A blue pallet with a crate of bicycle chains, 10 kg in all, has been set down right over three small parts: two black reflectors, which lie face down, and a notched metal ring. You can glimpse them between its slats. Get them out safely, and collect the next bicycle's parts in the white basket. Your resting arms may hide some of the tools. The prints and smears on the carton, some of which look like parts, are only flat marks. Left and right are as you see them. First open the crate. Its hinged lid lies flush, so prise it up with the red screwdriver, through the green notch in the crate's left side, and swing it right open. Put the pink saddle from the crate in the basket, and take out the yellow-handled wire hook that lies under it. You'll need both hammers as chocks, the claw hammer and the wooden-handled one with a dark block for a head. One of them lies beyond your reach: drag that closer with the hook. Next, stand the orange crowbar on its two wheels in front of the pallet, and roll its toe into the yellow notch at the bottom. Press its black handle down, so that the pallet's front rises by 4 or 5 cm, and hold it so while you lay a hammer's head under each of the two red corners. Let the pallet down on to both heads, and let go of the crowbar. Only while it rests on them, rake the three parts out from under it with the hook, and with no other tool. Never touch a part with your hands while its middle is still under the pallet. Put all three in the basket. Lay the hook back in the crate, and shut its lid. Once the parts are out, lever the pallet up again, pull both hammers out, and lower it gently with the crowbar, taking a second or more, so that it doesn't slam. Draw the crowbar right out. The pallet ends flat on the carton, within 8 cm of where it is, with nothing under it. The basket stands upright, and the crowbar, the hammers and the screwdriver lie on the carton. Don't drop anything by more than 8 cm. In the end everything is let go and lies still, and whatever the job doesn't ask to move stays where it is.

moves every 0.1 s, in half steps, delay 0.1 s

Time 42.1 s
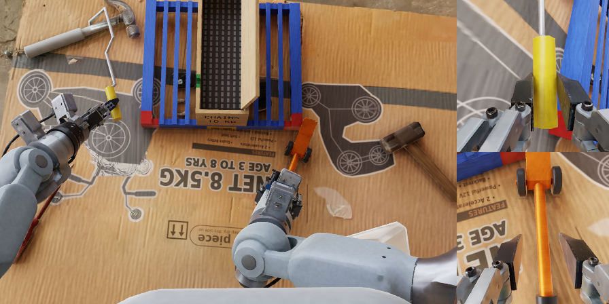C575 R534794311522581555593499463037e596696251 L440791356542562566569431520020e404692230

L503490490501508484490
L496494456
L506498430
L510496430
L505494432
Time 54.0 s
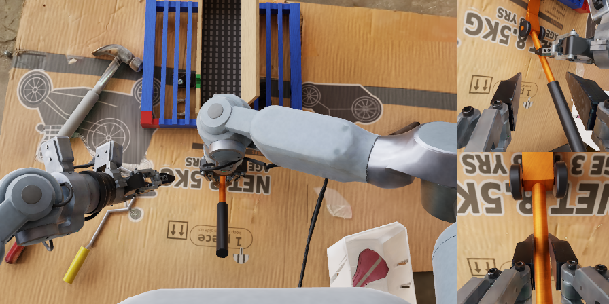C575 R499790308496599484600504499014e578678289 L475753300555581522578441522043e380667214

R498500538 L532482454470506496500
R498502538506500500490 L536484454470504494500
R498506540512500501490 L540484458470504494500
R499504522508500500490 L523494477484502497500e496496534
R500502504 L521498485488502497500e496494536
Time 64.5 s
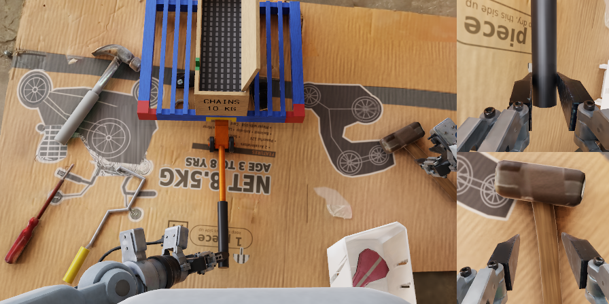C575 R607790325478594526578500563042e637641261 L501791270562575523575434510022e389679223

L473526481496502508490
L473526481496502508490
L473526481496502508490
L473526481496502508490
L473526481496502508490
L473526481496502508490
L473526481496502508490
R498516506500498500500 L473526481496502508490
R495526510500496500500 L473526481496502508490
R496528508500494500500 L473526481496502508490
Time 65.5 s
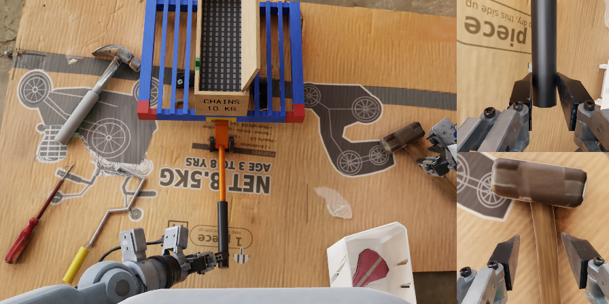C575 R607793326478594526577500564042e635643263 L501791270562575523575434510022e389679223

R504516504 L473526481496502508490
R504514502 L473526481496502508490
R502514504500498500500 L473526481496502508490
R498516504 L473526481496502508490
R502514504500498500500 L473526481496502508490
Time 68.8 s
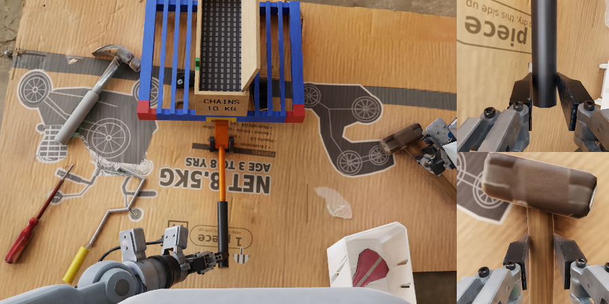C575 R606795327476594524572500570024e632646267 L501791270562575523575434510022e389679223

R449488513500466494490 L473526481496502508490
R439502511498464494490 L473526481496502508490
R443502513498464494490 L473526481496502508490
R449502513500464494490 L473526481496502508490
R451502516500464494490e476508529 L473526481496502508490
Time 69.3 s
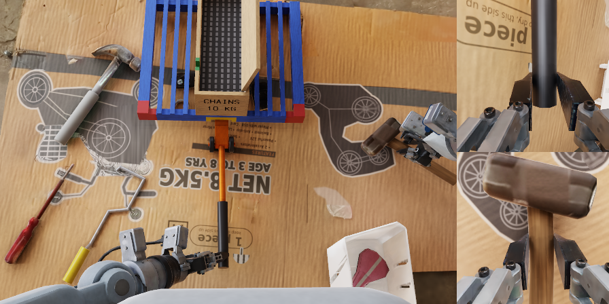C575 R595793330476596517548497588024e629643273 L501791270562575523575434510022e389679223

R451502514498464494490e474510529 L473526481496500508490
R449502517500466494490 L473526481496500508490
R449500515500464494490 L473526481496502508490
R449500515498464492490 L473526481496502508490
R451502516498464492490 L473526481496502508490
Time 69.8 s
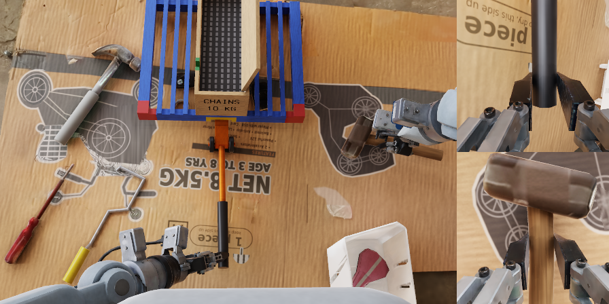C575 R582793334478597508513495599024e621645282 L501791270562575523575434510022e389679223

R451502516500464494490 L473526481496502508490
R453502512500464492490 L473526481496502508490
R453502510500464492490 L473526481496502508490
R448504505498474496490 L473526481496502508490
R454506500498484496490 L473526481496502508490
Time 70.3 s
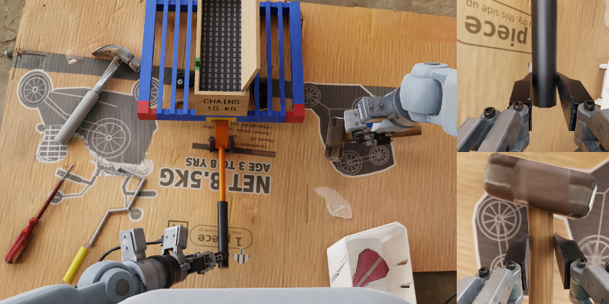C575 R571794337482598502485495599024e613645290 L501791270562575523575434510022e389679223

R466506496500490496490e486512505 L473526481496502508490
R470506492e494512500 L473526481496502508490
R471506486 L473526481496502508490
R475508485 L473526481496502508490
R475506487 L473526481496502508490
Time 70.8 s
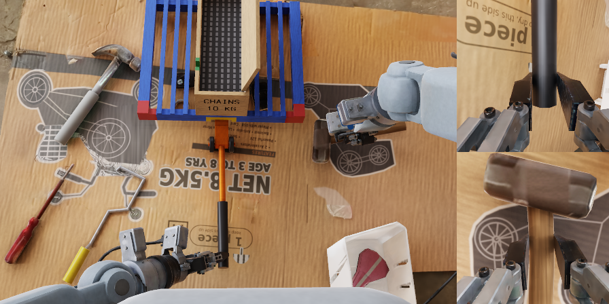C575 R564795336485599501479495598024e609647293 L501791270562575523575434510022e389679223

R477506489 L473526481496502508490
R477506489 L473526481496502508490
R479506489 L473526481496502508490
R481504489 L473526481496502508490
R486504491 L473526481496502508490
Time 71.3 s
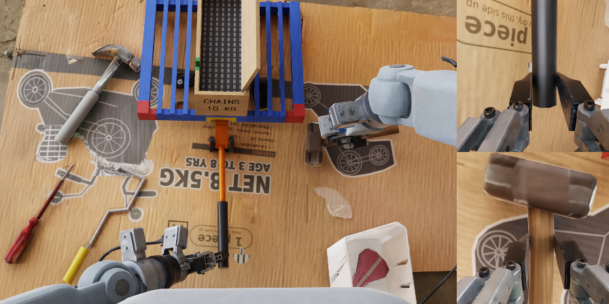C575 R561795335485599501479495598024e608648293 L501791270562575523575434510022e389679223

R490504493 L473526481496502508490
R492502496 L473526481496502508490
R492502496 L473526481496502508490
R492502496 L473526481496502508490
R494502496 L473526481496502508490
R496502498 L473526481496502508490
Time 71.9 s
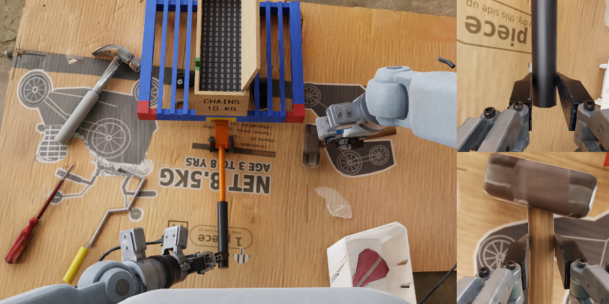C575 R560796334484599501479495598024e608648293 L501791270562575523575434510022e389679223

L473526481498502508490
L473526481498502508490
L473526481496502508490
L473526481496500508490
L473524481496500508490
L475524481496502508490
L473526481496502506490
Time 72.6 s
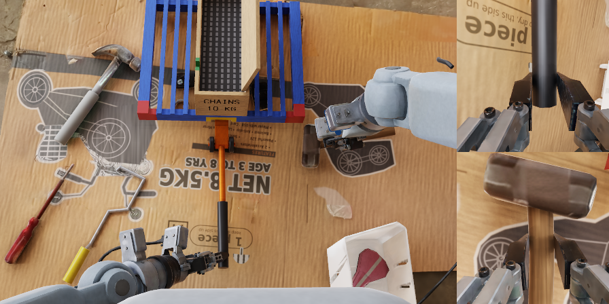C575 R559796334484599501479496598024e608648293 L501791270562575523575435510022e389679223

L473526481496502506490
L473526481496502508490
L475524481496502508490
L475524481496502508490
R484502507502498504490 L475524481496502508490
R467504516506498506490 L475524481496502508490
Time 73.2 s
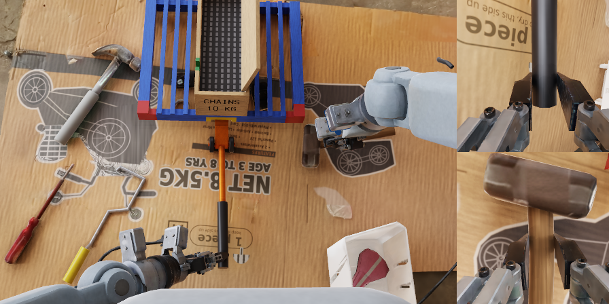C575 R559796334484599501478495598024e607648293 L501791270562575523575434510022e389679223

R461502526508498504490 L475524481496502508490
R467502528506496504490 L475524481496502508490
R479500523 L475524481496502506490
R491498526 L475524481498502506490
R497498528 L475524481498502506490
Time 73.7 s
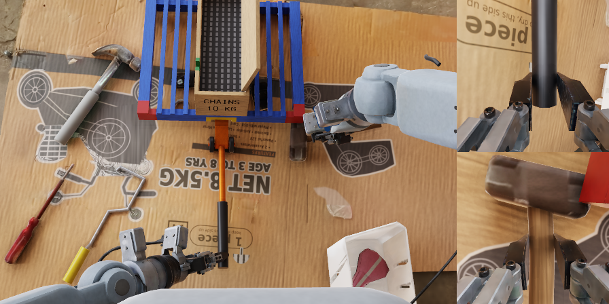C575 R552797339481598504476491597024e604651295 L501791270562575523575435510022e389679223

R496498532 L475524481496500508490
R499498526 L475524481496500508490
R499498522 L475524481496502508490
R499498518 L475524481496502506490
R499498522 L475524481496502506490
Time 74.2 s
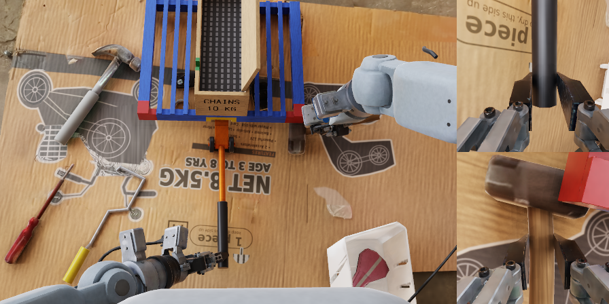C575 R552797343480598504476491597024e601652296 L501791270562575523575435511022e389679223

R499498522 L475524481496502506490
R499498524 L475524481496502508490
R499498518 L475524481496502508490
R499496514 L475524481496502508490
R501496510 L475524483496502506490
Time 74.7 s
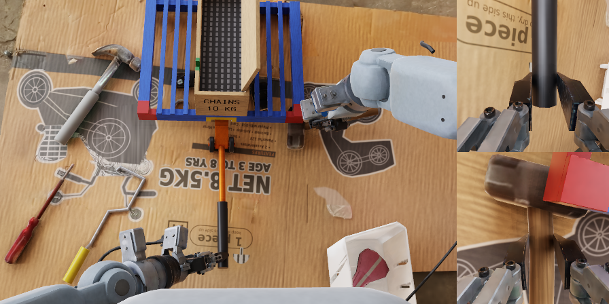C575 R551797345480598504476491597024e599652297 L501791270562575523575435511022e389679223

R501496510 L475524483498502506490
R501496510 L475524481498502506490
R502496508 L475524481496502508490
R500496508 L475524481496500508490
R500498508 L475524483496500508490
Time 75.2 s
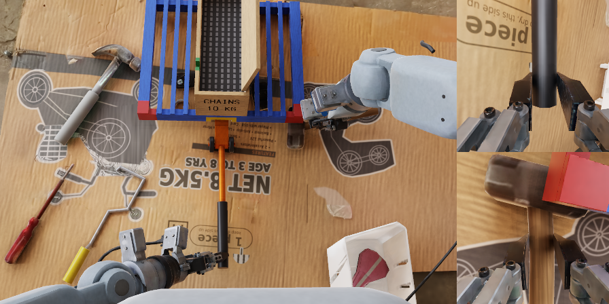C575 R551797346480598504476491597024e599652297 L501791270562575523575435510022e389679223

R500498508 L475524483496502506490
R500498508 L475524481496502506490
R500498506 L475524483498502506490
L475524483498502508490
L475524481496500508490
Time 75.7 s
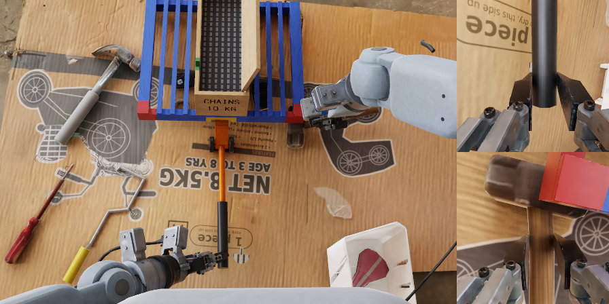C575 R551797346480598504476491597024e599652297 L501791270562575523575434510022e389679223

L475524481496500508490
L475524483496502506490
L475524483496502506490
R500500500500500500519 L475524483498502506490
R500500498500500500519 L475524483498500508490
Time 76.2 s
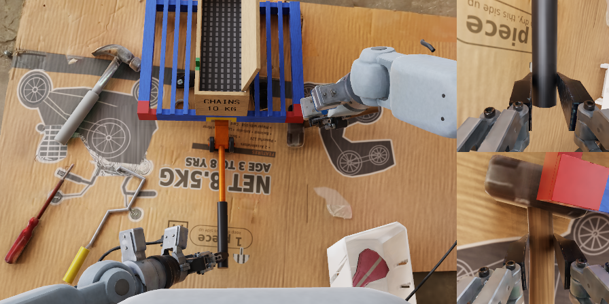C575 R551797347480598505477490597025e599652297 L501791270562575523575435510022e389679223

R502502496500500500517 L475524483496500508490
R505510478496500498505 L475524481496502506490
R505512478 L475524483496502506490
R503508484 L475524483496502506490
R502504492 L475524483496502508490
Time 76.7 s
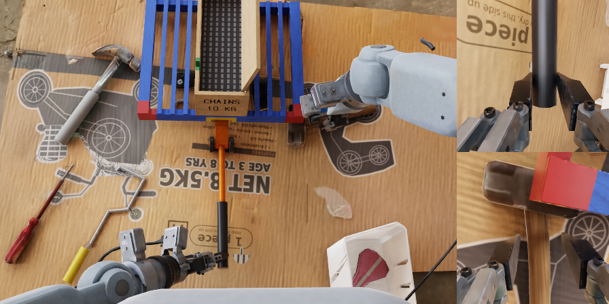C575 R551796348480598506477490597042e600651297 L501791270562575523575434511022e389679223

R499458488498506502500 L475524483498502508490
R497416480498512502500 L475524483498502508490
R483402479498522506500 L475524483496502508490
R463412470493532512500 L475524483496500506490
R460432462491534512500 L475524483498500506490
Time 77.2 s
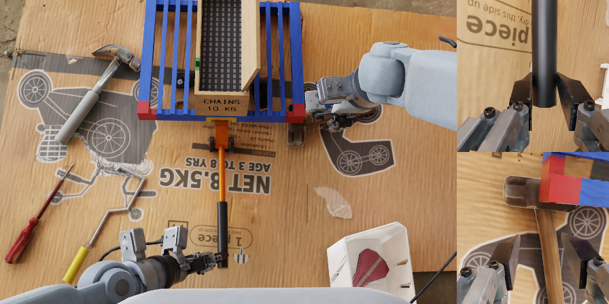C575 R551783343479598505491493599042e609644294 L501791270562575523575435510022e389679223

R462442462493534512500e548494460 L475524483498502508490
R460454460493534512500e542504460 L475524483496502508490
R460466454491534512500 L475524483496502508490
R459480450489532513500 L475524483496502506490
R461490450487534513500 L475524483496502506490
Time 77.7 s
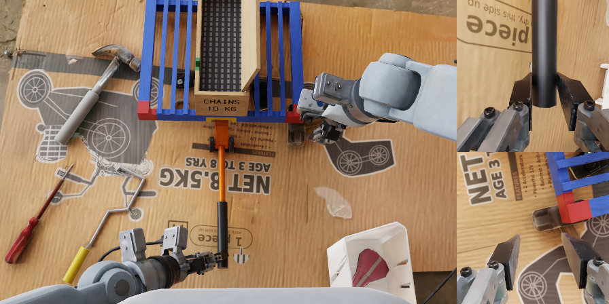C575 R542771333471596506524501597042e620642285 L501791270562575523575435510022e389679223

R465502448487534511500 L475524483496502508490
R461508450487534511500e509518482 L475522483498500508490
R461514448487534513500e505516488 L475524483498500508490
R465518448487532511500 L475524483496502506490
R467520444486532509500 L475524483496502506490
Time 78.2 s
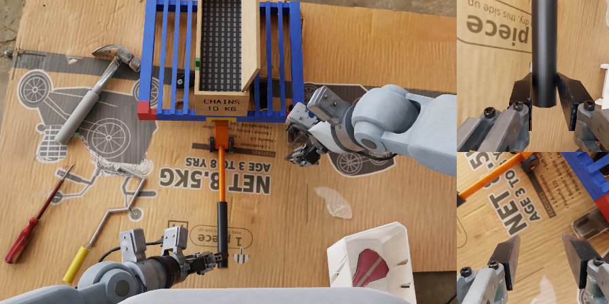C575 R533772321463592506553516584042e623647279 L501791270562575523575435511022e389679223

R463516446487532511500 L475524483496502506490
R463510448489534511500 L475524483498502508490
R465508446487534511500e505520480 L475524483498502508490
R461504448487534511500e503516484 L475524483496502506490
R465502448490534509500 L475524483496500506490
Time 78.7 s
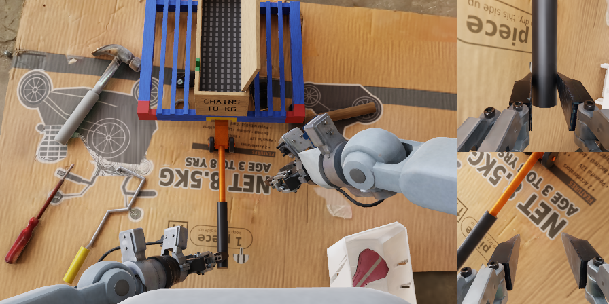C575 R524776309456589510574530560042e625655272 L500791270562575523575435510022e389679223

R463500444489534511500 L475524483496500508490
R463496446489534511500 L475522483498502508490
R465496448489534511500 L475522483498502506490
R463498448489534513500 L475524483498502506490
R463504446489534513500 L475524483496500506490
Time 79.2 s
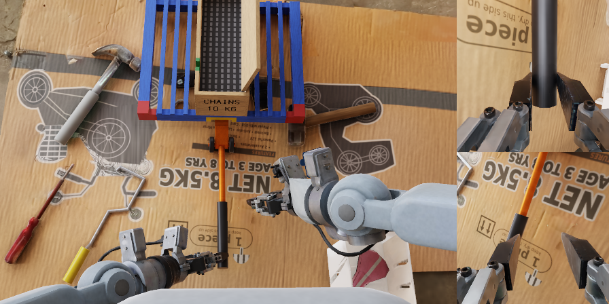C575 R515775297451586517585542531042e625661266 L500791270562575523575435510022e389679223

R463508446487534511500 L475524483496500508490
R461514450487530511500 L475524483496500508490
R464518460491526512500e486544465 L475524483498502508490
R474520469491520510500e488540467 L475524483498502506490
R483524481494514506500 L475524483496502506490
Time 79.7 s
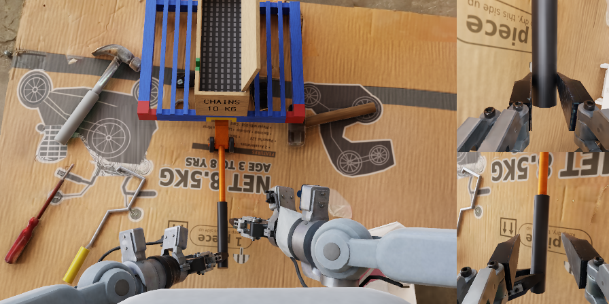C575 R507779285448582524585553501042e623670258 L500791270562575523575435510022e389679223

R486522495498508502500 L475524483496500506490
R488520497498506502500 L475524483496500508490
R490516497 L475524483498502508490
R492514498498504502500 L475524483498502508490
R492514500 L475524483498500506490
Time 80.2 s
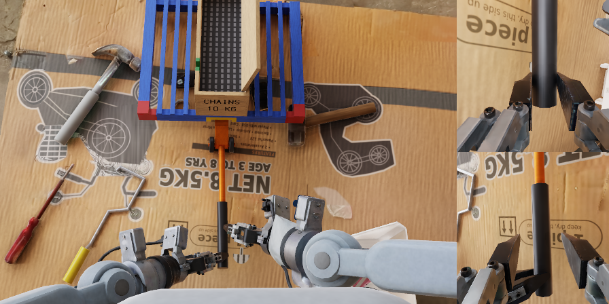C575 R504783284448582525583555495042e621675256 L501791270562575523575435510022e389679223

R492514500498504502500 L475524483496500506490
R494512500 L475524483496502508490
R494506500 L475524483496502508490
R496502502 L475524483496502508490
L475524483498502506490
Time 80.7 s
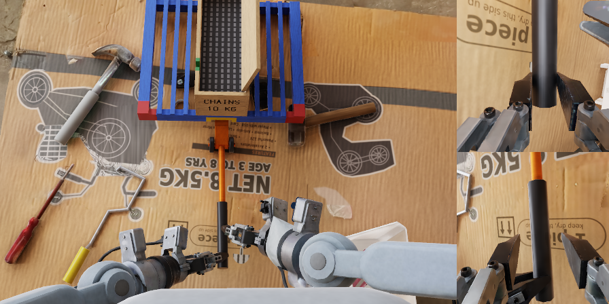C575 R503785284448581525583555493042e619677256 L500791270562575523575435511022e389679223

L475524483498502506490
L475524483496502508490
L475524483496500508490
L475524483496500508490
L475524483498500506490
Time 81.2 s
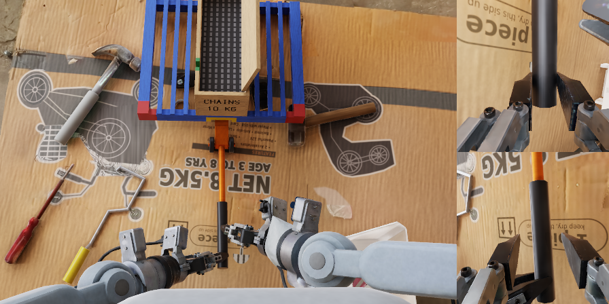C575 R503785284448581525583556493042e619677256 L501791270562575523575435510022e389679223

L475524483498502506490
L475524483496502506490
L475524483496502508490
L475524483496502508490
L475524483498502508490
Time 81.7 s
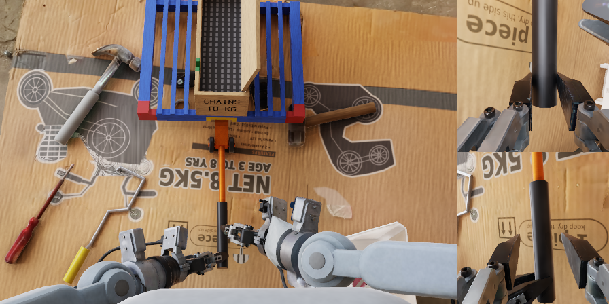C575 R503785284448581525583556493042e619677256 L500791270562575523575434510022e389679223

L475524483498502508490
R492516502 L475524483496502508490
R484526505 L475524483496500506490
R484528507502500500500 L475524483496500506490
R494516506 L475524483498500506490
R496516504 L475524483498502508490
R494514504 L475524483496502508490
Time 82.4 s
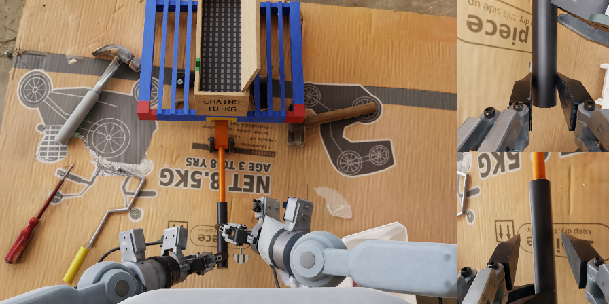C575 R500790285447581526583556493042e615680256 L500791270562575523575434511022e389679223

R492514504 L475524483496502508490
R494514504 L475524483496502506490
R492514504 L475524483496502506490
R494512504 L475524483498502508490
R494510504 L475522483498502508490
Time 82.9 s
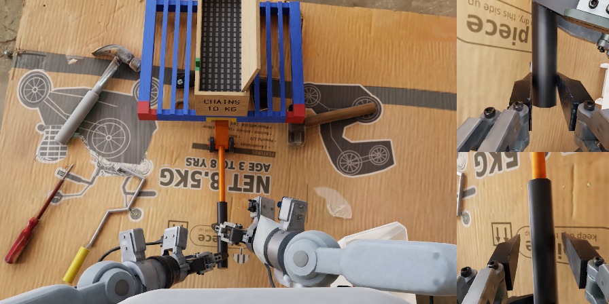C575 R498794286448581526583556494042e613682257 L500791270562575523575434510022e389679223

R498506502502500500460 L475522483496500508490
R500502500502500500460 L475522483496500506490
R502500500500500500470 L475524483496502506490
R498498500500500500478 L475524483498502506490
R498498500500500500478 L475524483498502506490
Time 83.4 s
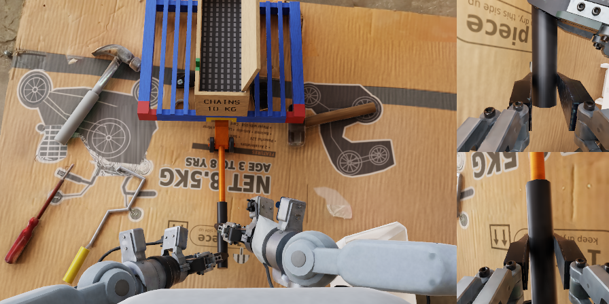C575 R498795286448581527583556494024e612683257 L500791270562575523575435510022e389679223

R498498500500500500478 L475524483496500508490
L475524483496500508490
L475524483496502506490
L475524483498502506490
L475524483498502506490
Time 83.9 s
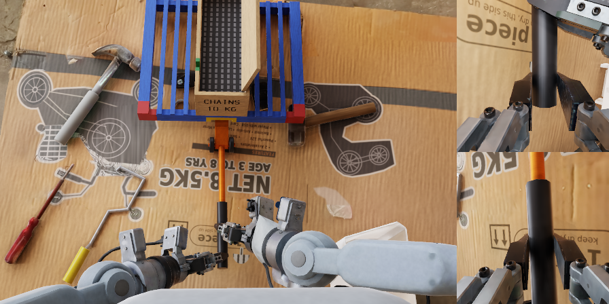C575 R498795286448581527583555494024e612683257 L500791270562575523575434510022e389679223

L475524483498500508490
L475524483496500508490
L475524483496502508490
L475524483496502508490
L475524483496502508490
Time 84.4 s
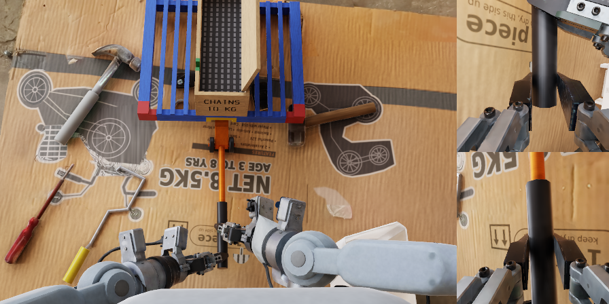C575 R498795286448581527583555494024e612683257 L500791270562575523575435511022e389679223

L475524483498502506490
R506508494498500498490 L481518487498502506490
R514514491 L486512491496500508490
R521520487496500494490 L492506496498500504490
R527528483496500492490 L500500500502500498490
R527526483496500492490 L498502500502500498523
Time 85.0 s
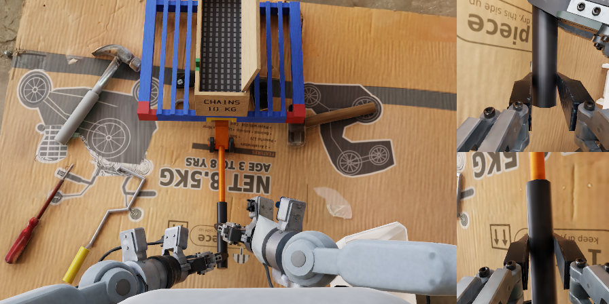C575 R498795286448581527583556494024e612683257 L500791270561576523576436511023e389679223

R527526483496500492490 L498502498500500498523
R527526483496500494490 L498502500500500498520
R527526483496500494490 L498498508502500500506
R529526483496500492490 L498498508
R529526483496500492490 L502496508
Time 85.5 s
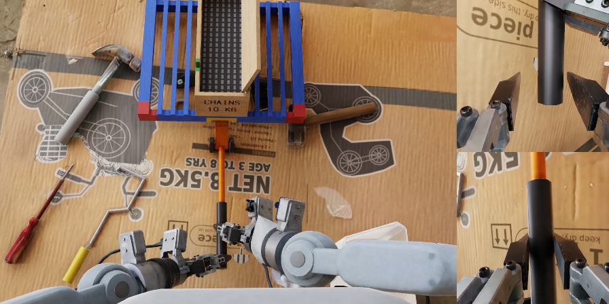C575 R497794286448581527583556494023e612683257 L500792268561576522576436511044e388678223

R529526483496500492490 L501496510
R529528483496500492490 L485472511
R529528483496500492490 L469446514500498504500
R529528483494500492490 L471444517
R529528483494500492490 L478452531502498506500
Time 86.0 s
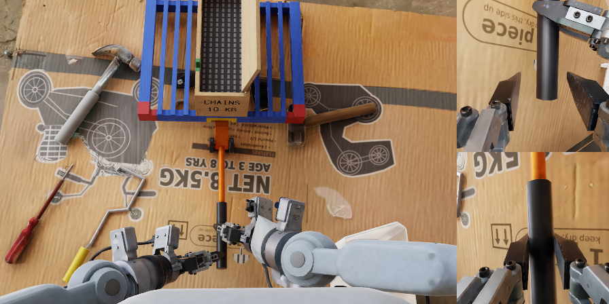C575 R497794286448581527583556494023e611683257 L495785271560577523577437512044e384674224

R529528483496500492490 L468464542499496512500
R529528483496500492490 L465470558499496512500
R529528483496500492490 L467474562501496512500
R529528483496500492490 L465480566501496514500e500500508
R529528483496500492490 L465482564499498514500e504504508
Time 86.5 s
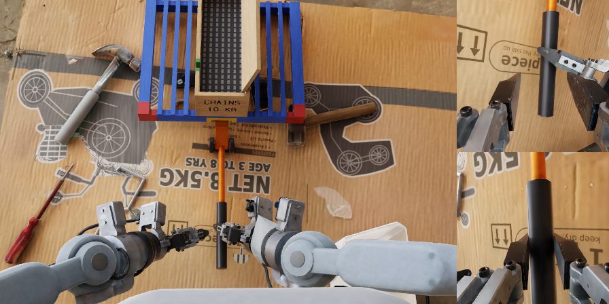C575 R497794286448581527583556494023e611683257 L487779281550583523583446515044e381669226

R529528483496500492490 L467484566499498514500
R529528483496500492490 L467484566501498514500
R529526483496500492490 L468482568503498512500
R529528483496500492490 L467484566501500512500
R529528483496500492490 L465488566501502512500
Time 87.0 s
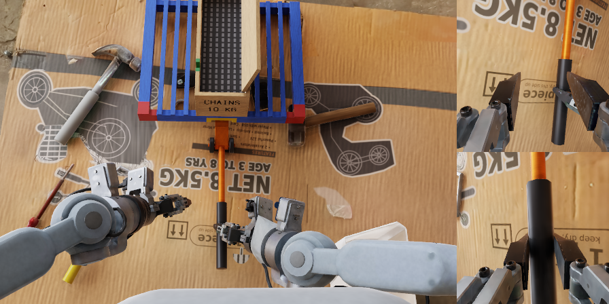C575 R497794286448581527583555494023e611683257 L478776295539589523589457516044e382670230

R529528483496500492490 L462488568503502512500
R529528483496500492490 L463490566505504510500
R529528483496500494490 L463490566506506508500
R529528483494500494490 L461492566508508508500
R529528483494500492490 L460494568510510509500
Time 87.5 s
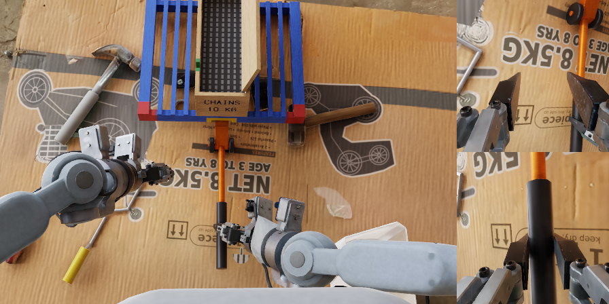C575 R497794286448581527583556494024e611683257 L468774312532592524593465510044e382669237

R529526485496500492490 L461496566510512507500
R529526485496500492490 L461498564510512505500
R529526483496500492490 L459502562512514505500
R529526483496500492490 L457504562512516507500
R529526485496500492490 L455506562512516507500e496478534
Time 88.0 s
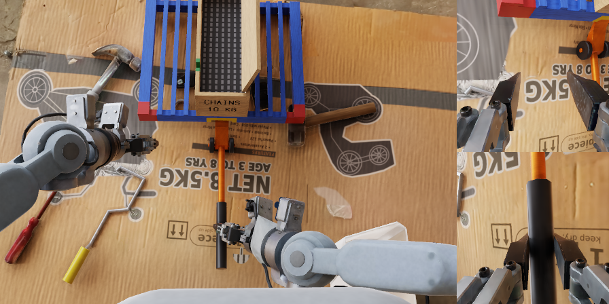C575 R497794286448581527583556494023e611683257 L459773327532590529595469493044e382667243

R529528485496500492490 L457506564514516505500e496476538
R529528485496500492490 L453510562512518507500
R529528483496500492490 L453512560510518507500
R529528483496500492490 L459512562510518507500
R529526485496500492490 L457512562510516509500
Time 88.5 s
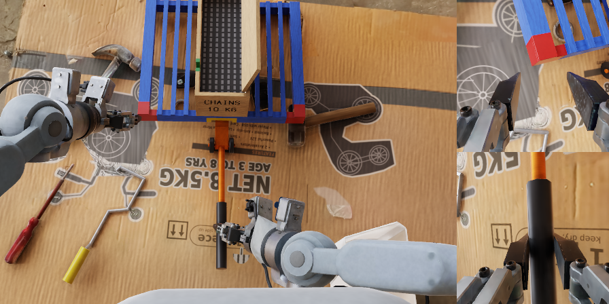C575 R497794286448581527583556494023e611683257 L451775341533588532593474475044e383664250

R529526485496500492490 L457512562507516510500e512486549
R529528483496500492490 L457514562505516510500e515484555
R529528483496500492490 L457512564503514514500
R529526485496500492490 L455514564503512516500
R529526485496500492490 L459514564501512516500
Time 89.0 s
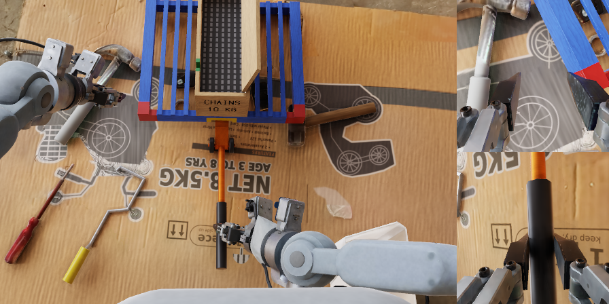C575 R497794286448581527583556494023e611683257 L441778356530590532590484460044e387662262

R529528483496500492490 L457516562499512518500
R529528483496500492490 L472508541499506512500e524484547
R529526485496500492490 L476512533497504512500e526484545
R529526485496500492490 L474522531497508514500
R529528483496500492490 L480518537499506512500
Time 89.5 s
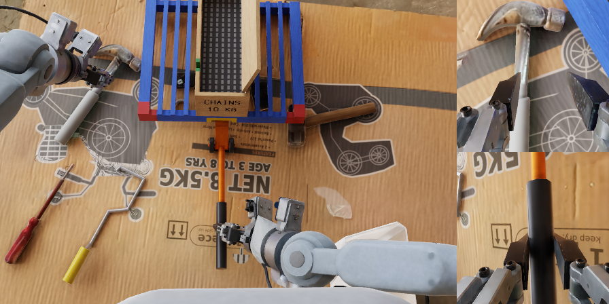C575 R497794286448581527583555494023e611683257 L435782367522593528588494452044e394661273

R529528483496500492490 L481512523500502508500
R529526485496500492490 L487514513500502506500
R529526485496500492490 L493518510e521496523
R529528483496500492490 L497518510498500504500e521494525
R529528483496500492490 L491514510
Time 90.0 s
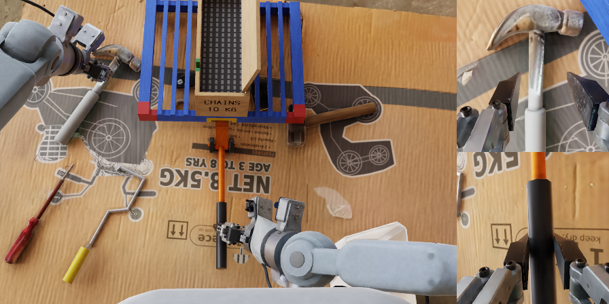C575 R497794286448581527583555494023e611683257 L433786371518595527587498450044e400661280

R529526485496500492490 L493512510500502504500
R529526485496500494490 L494514508
R529526483496500494490 L498514508
R529528483496500492490 L496512506
R529528485496500492490 L496510500e509496510
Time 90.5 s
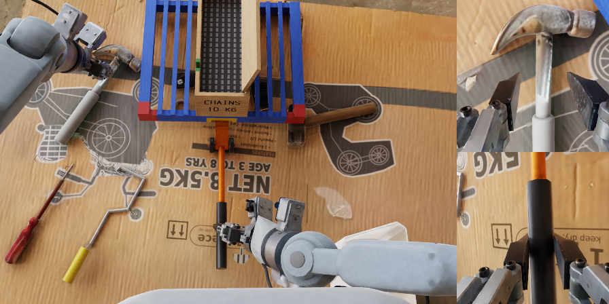C575 R497794286448581527583556494023e611683257 L432789373516595527586500449044e404662283

R529528485496500492490 L496506498e504494508
R529528483494500492490
R529528483494500492490 L500498504
R529528485496500492490
R529528485496500492490
